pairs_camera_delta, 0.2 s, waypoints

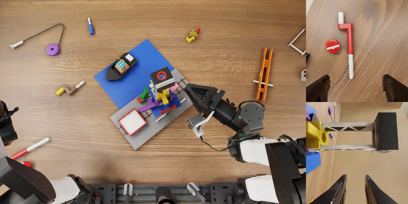R 107 -37 751, -81 -56 18, 1 -31 -95, 24. L -432 89 733, -29 47 83, -49 -82 29, 63. Camera 890, -1 -31 -95

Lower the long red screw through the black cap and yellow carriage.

R: position x=+0 y=+0 z=+0 grip=-1 | L: position x=-19 y=+18 z=+21 rotation rx=-1.1 ry=+10.5 rz=-3.5 grip=+1
